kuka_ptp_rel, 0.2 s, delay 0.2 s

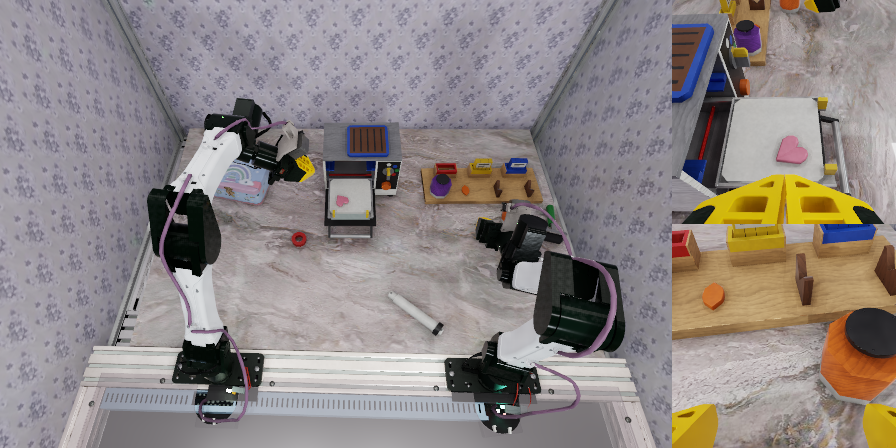R joints -14 87 21 36 -7 -3, 363 -376 62, 87 -10 -49, -12 -99 -1, 69. L joints -7 116 106 -65 59 74, 408 110 213, 2 -87 -50, -100 -2 -2, 0. Camera -167 13 906, 53 4 -85, 3 -100 -2

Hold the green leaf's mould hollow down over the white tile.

R: PTP_REL {A1 -0.78, A2 0.58, A3 -0.16, A4 0.78, A5 0.78, A6 0.09}
R: GRIP(69.8)
